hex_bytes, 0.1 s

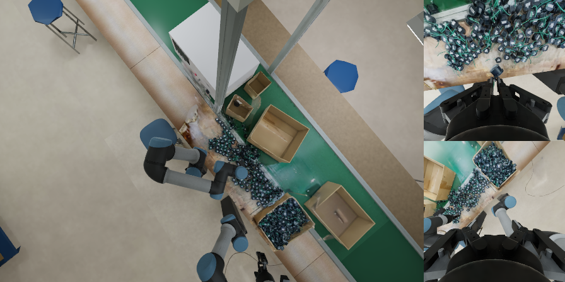R 218 830 -537, 0 100 0, -11 0 -99, 85. L 132 1270 -148, -15 99 -6, 45 2 -89, 10. Camera 1510, 0 100 5, 100 0 0

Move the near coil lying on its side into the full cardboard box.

80080080080080080000388D8C17858058138ACFF5
